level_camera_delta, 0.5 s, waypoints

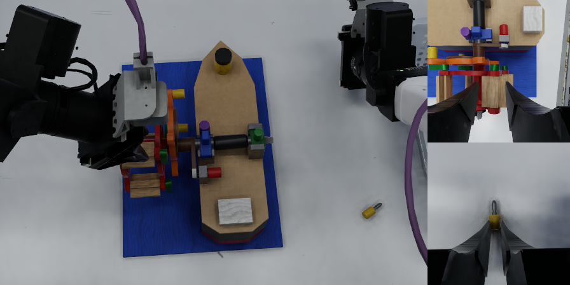R 243 841 481, -7 70 71, 100 1 10, 12. L -87 665 264, 77 64 6, 7 2 -100, 33. Camera 860, 1 93 37, 100 -1 0

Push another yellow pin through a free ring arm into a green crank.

R499486500500500500488 L498512505498500501501
